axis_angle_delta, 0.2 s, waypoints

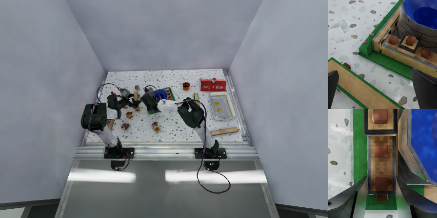R 351 96 43, 69 21 -69, 29 -96 1, 31. L 393 216 95, 72 -68 -13, -68 -73 0, 86. Camera -208 -47 932, 51 5 -86, 1 -100 -5

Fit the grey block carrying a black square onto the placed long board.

right position: 2.9 0.3 1.4; rotation: 0.44 -0.68 -0.59 7.1; gripper: 0.0
left rotation: 0.04 -0.12 0.99 0.1
